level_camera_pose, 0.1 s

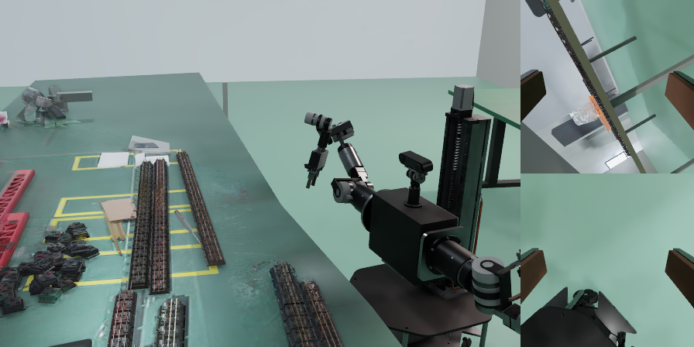R 234 957 2480, -25 96 -10, 36 19 91, 74. L 692 840 1398, -92 28 -29, 36 87 -33, 74. Base. Camera 835, 0 34 94, 100 0 0
R559739870475596490536519591074 L673710599408528471536587467074 B500500500

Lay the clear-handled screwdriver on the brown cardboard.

L673710600409531473538588471074
